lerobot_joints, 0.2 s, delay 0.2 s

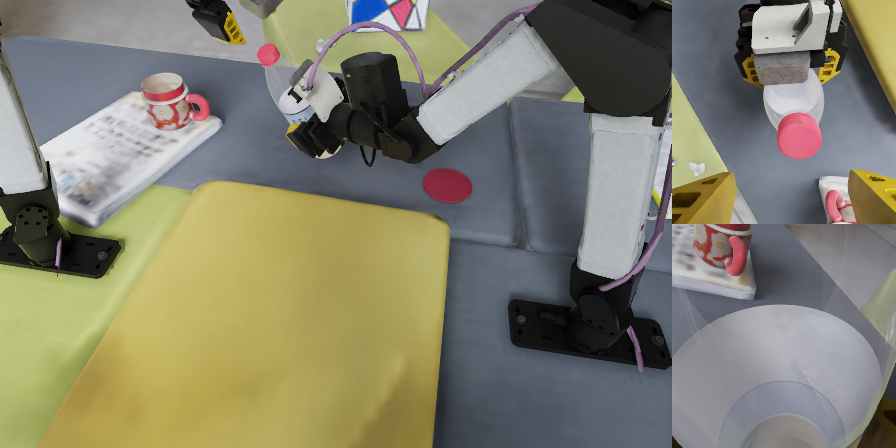R joints 61 108 54 35 8 -22, 271 43 128, 57 75 -33, 80 -44 40, 66. L joints -53 100 119 -85 -1 70, 229 103 298, 26 -32 -91, -79 48 -39, 58. Camera -353 -117 558, 66 12 -74, 18 -98 0
{"right_j1.pos": 61.0, "right_j2.pos": 108.3, "right_j3.pos": 54.0, "right_j4.pos": 35.1, "right_j5.pos": 8.0, "right_j6.pos": -22.1, "right_grip.pos": 70, "left_j1.pos": -52.9, "left_j2.pos": 100.3, "left_j3.pos": 119.3, "left_j4.pos": -85.1, "left_j5.pos": -0.8, "left_j6.pos": 70.4, "left_grip.pos": 61}

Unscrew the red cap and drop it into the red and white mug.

{"right_j1.pos": 61.0, "right_j2.pos": 108.3, "right_j3.pos": 54.0, "right_j4.pos": 35.1, "right_j5.pos": 8.0, "right_j6.pos": -22.1, "right_grip.pos": 26, "left_j1.pos": -53.1, "left_j2.pos": 99.3, "left_j3.pos": 114.4, "left_j4.pos": -81.3, "left_j5.pos": -1.0, "left_j6.pos": 70.1, "left_grip.pos": 61}
